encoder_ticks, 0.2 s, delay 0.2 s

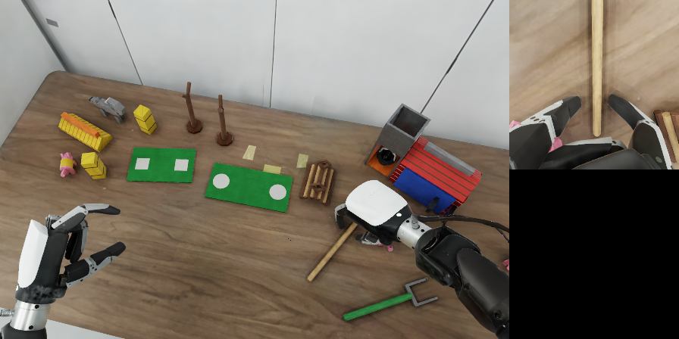R joints -44 -49 64 11 -31 -14 9, 465 -184 13, -1 0 -100, 50 86 -1, 29, tips -9 131 178, -6 181 173, -12 129 110, -34 125 105, -51 127 109. L joints 23 13 12 -41 23 -4 -7, 313 218 197, 50 -83 -25, 65 17 74, 50, tips 56 120 171, 51 191 164, 41 132 105, 62 129 97, 78 128 96. Camera 169 -42 764, 46 10 -88, 22 -98 0
1545,1492,2780,2179,1697,1894,2149,29,-9,131,178,-6,181,173,-12,129,110,-34,125,105,-51,127,109,2311,2200,2189,1583,2313,2008,1972,50,56,120,171,51,191,164,41,132,105,62,129,97,78,128,96

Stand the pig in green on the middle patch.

1535,1443,2762,2084,1674,1935,2154,36,-9,131,178,-6,180,173,-12,129,110,-34,125,105,-51,127,109,2311,2200,2189,1586,2313,2005,1973,50,56,119,171,52,192,164,41,132,105,62,129,97,78,128,96
